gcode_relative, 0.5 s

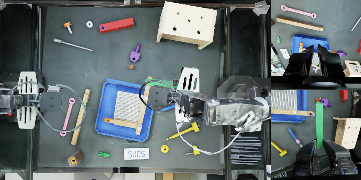R 41 -137 250, 32 19 -93, 95 -8 31, 14. L -5 252 249, 1 -25 -97, 100 0 1, 6. Camera -4 -1 859, 5 -2 -100, 1 -100 2

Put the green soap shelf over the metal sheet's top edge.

T1 G91 G1 X-14.7 Y47.0 Z-33.5 A0.3 B-1.4 C-2.4 S0.0
T2 G91 G1 X0.0 Y0.0 Z0.0 A0.0 B0.0 C0.0 S5.4
